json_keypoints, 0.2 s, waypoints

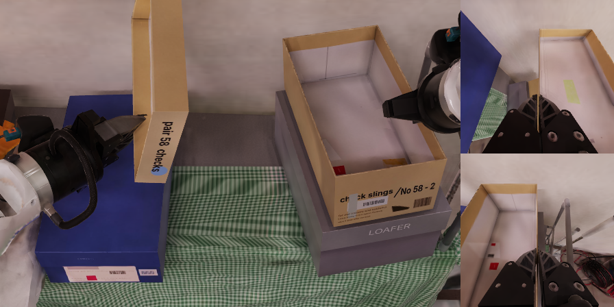R 657 -229 193, 53 10 -84, 18 -98 -1, 2. L 632 138 206, 69 -70 -18, 0 -24 97, 2. Camera 90 22 908, 58 0 -82, 0 -100 0
{"right": {"points": [594.2, -241.4, 294.5, 655.3, -218.2, 193.3, 659.2, -239.9, 193.1]}, "left": {"points": [549.4, 221.9, 227.1, 632.4, 135.3, 216.2, 632.3, 140.6, 194.9]}}

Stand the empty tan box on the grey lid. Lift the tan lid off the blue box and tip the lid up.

{"right": {"points": [593.5, -241.5, 295.2, 655.0, -219.7, 194.1, 658.7, -239.3, 194.0]}, "left": {"points": [540.4, 193.1, 211.5, 625.6, 108.1, 215.6, 625.4, 109.3, 195.7]}}
